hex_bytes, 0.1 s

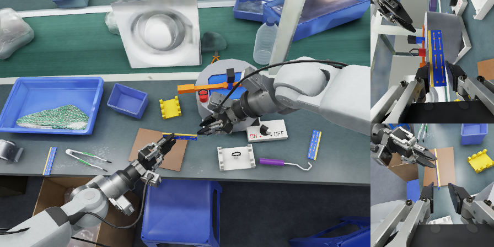R -37 667 316, -70 72 3, 21 16 97, 27. L -129 717 311, 69 15 71, 1 98 -21, 25. Camera 850, -11 89 45, 99 12 0

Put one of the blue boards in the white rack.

800800800800800800B7A8187F8814814819814FFF
